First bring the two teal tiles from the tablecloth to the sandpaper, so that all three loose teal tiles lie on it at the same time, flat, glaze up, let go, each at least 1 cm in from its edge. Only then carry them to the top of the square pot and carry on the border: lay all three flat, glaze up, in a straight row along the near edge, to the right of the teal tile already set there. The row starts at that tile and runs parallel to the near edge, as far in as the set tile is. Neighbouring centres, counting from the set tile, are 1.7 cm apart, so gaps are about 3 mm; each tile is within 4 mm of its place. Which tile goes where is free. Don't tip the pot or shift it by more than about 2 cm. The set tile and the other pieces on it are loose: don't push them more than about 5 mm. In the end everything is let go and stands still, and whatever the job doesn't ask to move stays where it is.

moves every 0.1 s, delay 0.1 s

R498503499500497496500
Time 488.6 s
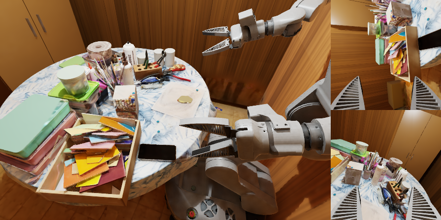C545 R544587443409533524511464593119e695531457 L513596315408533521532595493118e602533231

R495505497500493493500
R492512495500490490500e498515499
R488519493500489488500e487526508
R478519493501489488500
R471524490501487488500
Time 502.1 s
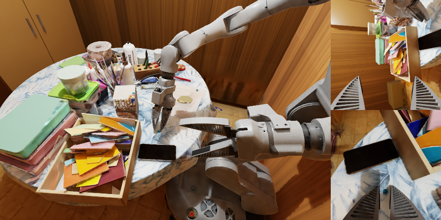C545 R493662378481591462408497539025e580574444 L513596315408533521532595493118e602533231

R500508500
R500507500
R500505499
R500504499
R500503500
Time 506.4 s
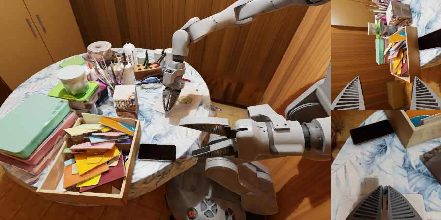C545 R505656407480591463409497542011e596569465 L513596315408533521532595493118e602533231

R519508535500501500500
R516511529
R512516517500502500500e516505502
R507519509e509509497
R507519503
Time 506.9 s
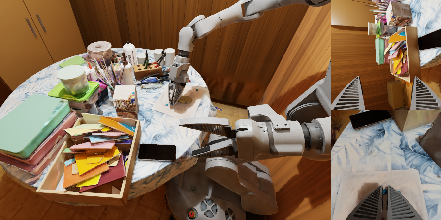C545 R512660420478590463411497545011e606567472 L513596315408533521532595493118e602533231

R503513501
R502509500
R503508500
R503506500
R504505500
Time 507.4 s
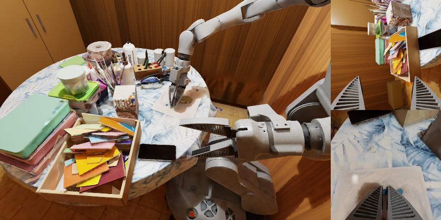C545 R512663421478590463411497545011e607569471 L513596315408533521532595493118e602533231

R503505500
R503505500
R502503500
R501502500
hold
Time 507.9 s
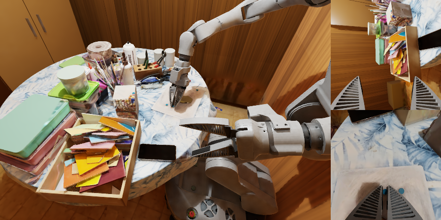C545 R513664421479591463411497545011e607569471 L513596315408533521532595493118e602533231

hold
hold
R501500500500501500516
R500500500500501500516
R500499500500500499510
hold
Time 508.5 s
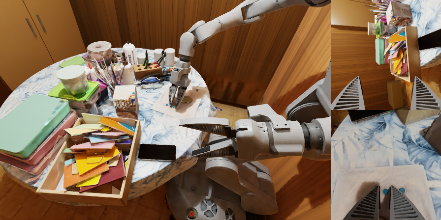C545 R513665421479591464411497545025e607569470 L513596315408533521532595493118e602533231

hold
hold
R500494500
R500489500
R504476504
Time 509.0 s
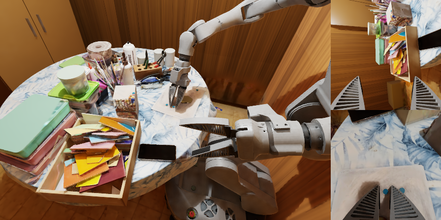C545 R513664421479591464411497545025e608568471 L513596315408533521532595493118e602533231

R507465508
R522472523500501501505
R536482535500501500505
R547497542500500499505
R548503542
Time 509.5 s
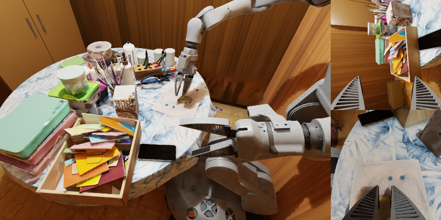C545 R523652430478590463411497545029e618559479 L513596315408533521532595493118e602533231

R546508540e543472512
R542509537e536473508
R542517527500500497505
R530513523501500499505
R531518511500500497500
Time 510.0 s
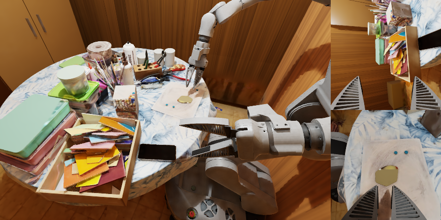C545 R538652448476590464411494545033e635547484 L513596315408533521532595493118e602533231

R534521504499500495500
R520512502499500497500
R510507500
R503502500
hold
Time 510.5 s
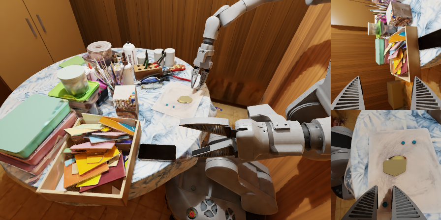C545 R547657450479591464411497545034e641547483 L513596315408533521532595493118e602533231

hold
R501502504
R503504507
R506507509
R507509512e507512495
R508510512500500499494e508516493
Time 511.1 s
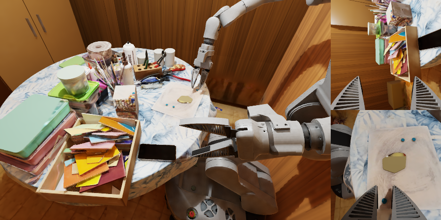C545 R547658454478591464411496545034e641548483 L513596315408533521532595493118e602533231

R514515506499500498494
R507511504499500499494
R503508505e506517492
R501506502e506520491
R503507498
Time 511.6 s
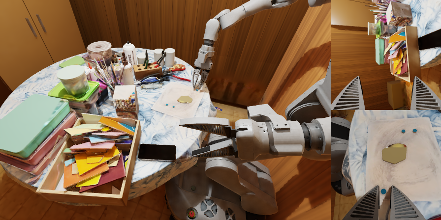C545 R550662458479591464411497545027e644555480 L513596315408533521532595493118e602533231

R502506498
R501503500e505515492
R501502500e505517491
R502504497
R502502499
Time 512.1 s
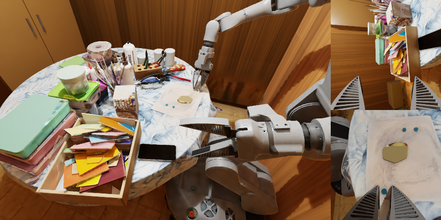C545 R550664458479591464411497545027e645561477 L513596315408533521532595493118e602533231

R500500500
hold
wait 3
R500500500
hold
R500500500500500501481
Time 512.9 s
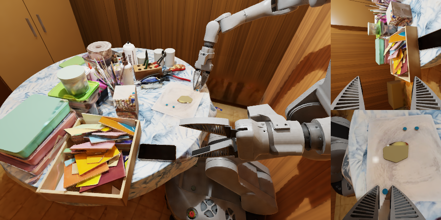C545 R551665457479591464411498545027e646562476 L513596315408533521532595493118e602533231

R500500500500500501481e502505497
R501501499500500500495e501505497
R501502498
hold
hold
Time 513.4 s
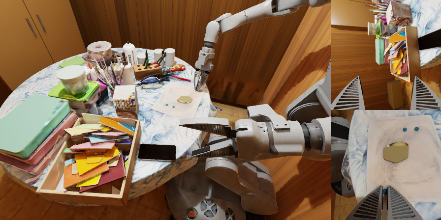C545 R550665457479591463411497545011e646562476 L513596315408533521532595493118e602533231

R500494501500500500504
R500488501
R501487500
R503488499
R502493499e503503498
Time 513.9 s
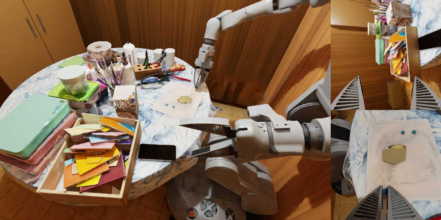C545 R550660458478591464411497545011e646561476 L513596315408533521532595493118e602533231

R503499498e502506496
R501500498
hold
hold
hold
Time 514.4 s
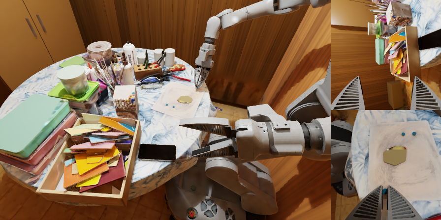C545 R550659457479591463411497545011e646562476 L513596315408533521532595493118e602533231

R496498498
R491495496
R479489490
R468483486
R454474482
R445469480501499502500
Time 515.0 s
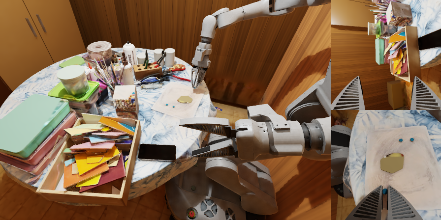C545 R542655451481591463411500545011e637564476 L513596315408533521532595493118e602533231

R439465478501499503500
R436463477500500504500
R439464475499500503500e444497496
R440465476e443491496
R436460481501500504500
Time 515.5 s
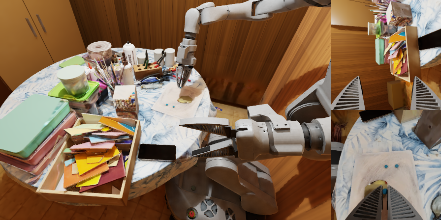C545 R517643439482591463410500544011e613568472 L513596315408533521532595493118e602533231

R439462477500499503500
R442465473
R443466474e444479483
R444469473e446473482
R439465476
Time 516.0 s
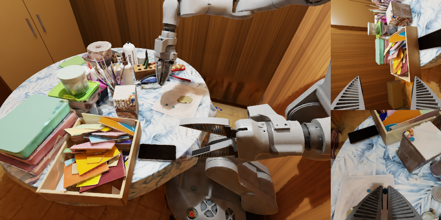C545 R491630428481591463410499543011e586562463 L513596315408533521532595493118e602533231

R444473473500499502500
R451482472
R461491475e466477471
R468497479e473478476
R500500500500500500500
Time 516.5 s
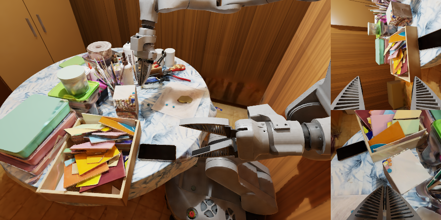C545 R470625416481591463409499542004e568554451 L513596315408533521532595493118e602533231

R500500500
R497504502
R496500497
hold
hold
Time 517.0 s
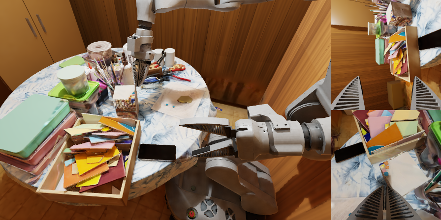C545 R470625416482591463410499543004e567552450 L513596315408533521532595493118e602533231

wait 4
R502500502498503503500
R505500504495506506500
R516508510492509507505
R525514516491511507505
R527528521490512508507e563529535
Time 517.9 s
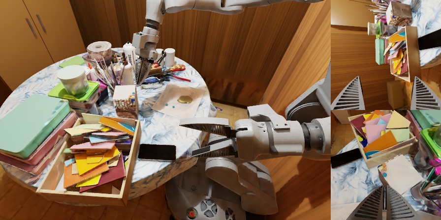C545 R471624418468585458414493550006e577558458 L513596315408533521532595493118e602533231

R526540524489512508506e567529527
R517545524489513509507
R512550519488513510505
R509551513488513510506
R506551512488513509505
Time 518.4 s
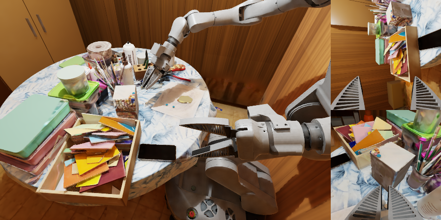C545 R476642428440565453431489571016e606574465 L513596315408533521532595493118e602533231

R502544506487513510506
R500538503487513510505
R499530500488512509506
R498524499489511509505
R498515498491510508500
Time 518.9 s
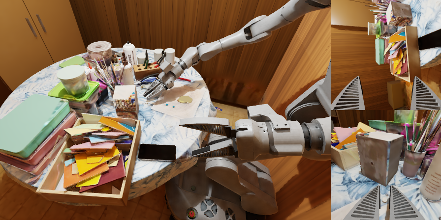C545 R475658429422545455447492584024e616586455 L513596315408533521532595493118e602533231

R499509499492509507500
R499504501495505504500
R500503502498502501500
R500500503
R499499503
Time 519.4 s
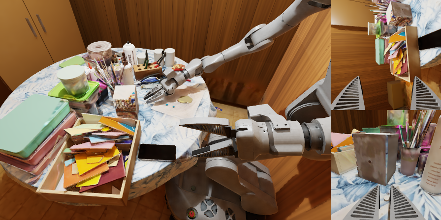C545 R474661428416535459455495589025e617591447 L513596315408533521532595493118e602533231

R499499503
R499499503
R499499502
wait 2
R501504501
R501507502
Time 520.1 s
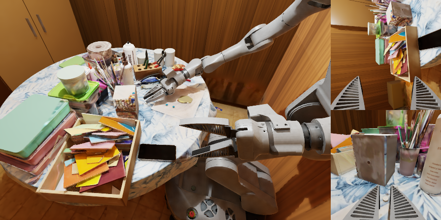C545 R474661429415534459455496589025e617591447 L513596315408533521532595493118e602533231

R500507501
R499506499
R499506497
R500505496
R500503496
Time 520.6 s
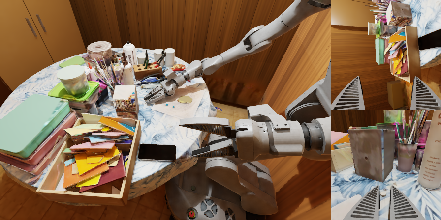C545 R474664430415534460456496590025e615592444 L513596315408533521532595493118e602533231

R501503497
R501502497
R501502496
R500502496
R500502496
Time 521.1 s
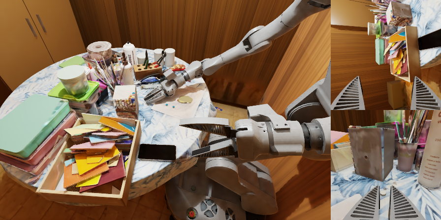C545 R474665430415534460456496590025e614592444 L513596315408533521532595493118e602533231

hold
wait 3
R500500499
R499500499
R499500499500500500482
R500500500500500499482
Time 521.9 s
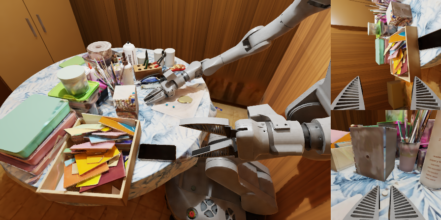C545 R474665429415534459455496589013e613592444 L513596315408533521532595493118e602533231

R500500500500500499494
hold
hold
hold
R502496501
R504490502
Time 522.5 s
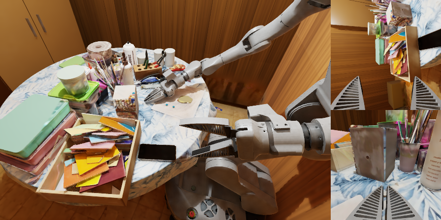C545 R474664429416535459455496589008e614592445 L513596315408533521532595493118e602533231

R504487504
R503488505
R502493504
R500497503
R499498502
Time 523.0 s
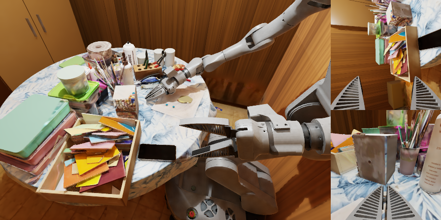C545 R475661429416535459455496589008e618591448 L513596315408533521532595493118e602533231

R499498502
R499498502
R499498503
R499498502
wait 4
R500500500504499499500
R501500500508497498500
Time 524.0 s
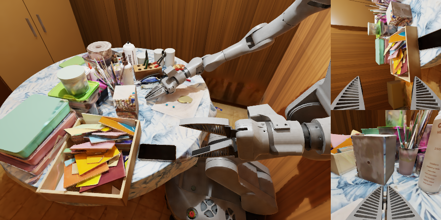C545 R475660430416536460455495589008e619590450 L513596315408533521532595493118e602533231

R503501500511495497500
R504501500512494496500
R503498501514494496500
R504497502515494496500
R505497503516493495500
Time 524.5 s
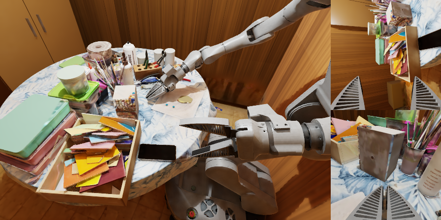C545 R477660431422550462447480582008e620585457 L513596315408533521532595493118e602533231

R506497504517493495500
R506495505517493495500
R508496505518492495500
R509496505519492495500
R510495505519492495500
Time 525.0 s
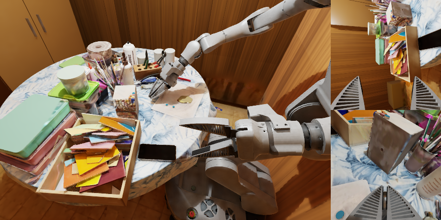C545 R482659433433568471434463566008e619578465 L513596315408533521532595493118e602533231

R511495505520492494500
R511495506520492494500
R511493505520491495500
R511493506521491495500
R511493506521492495500
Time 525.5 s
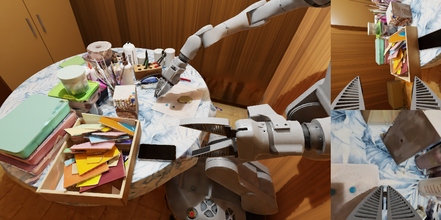C545 R491660436446583489420454539008e613573469 L513596315408533521532595493118e602533231

R510492505520492495500
R510492503520491495500
R507491503520491496500
R505490503520492496500e474495493
R504490503520492496500
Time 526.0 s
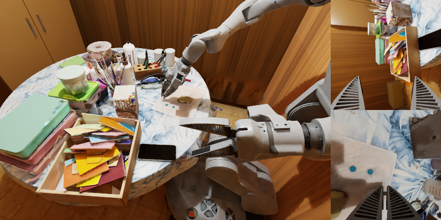C545 R500659439456589514411455508008e603569468 L513596315408533521532595493118e602533231

R505494500519492495500
R502493502519492496500
R499492502519492496500
R499493501519492496500
R497494500518492497500
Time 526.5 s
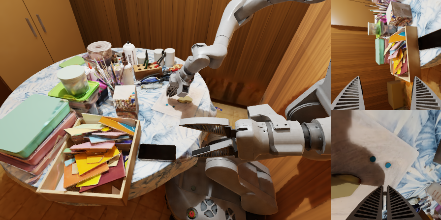C545 R507660441463585539407468481008e587565462 L513596315408533521532595493118e602533231

R496496500518492497500
R493496499517492497500e454475471
R487493497516492498500
R486493496515492498500
R492498497515493497500
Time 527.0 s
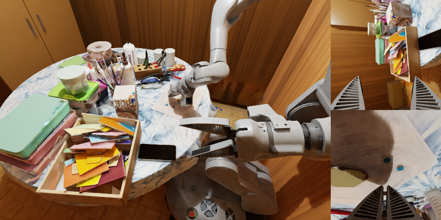C545 R508661442465574557409486462008e570558448 L513596315408533521532595493118e602533231

R492497497514493498500
R493497496512494498500
R494497497511495498500
R494497497510495497500
R495500497506496498500
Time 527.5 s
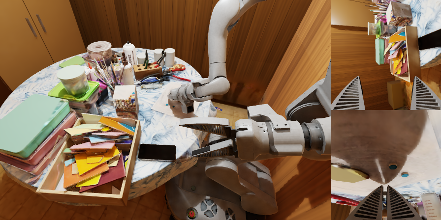C545 R507662441463563569412500453008e563557434 L513596315408533521532595493118e602533231

R495503499502498500500
R498504502e497498491
R500504501e495496490
R494497498
R494497499
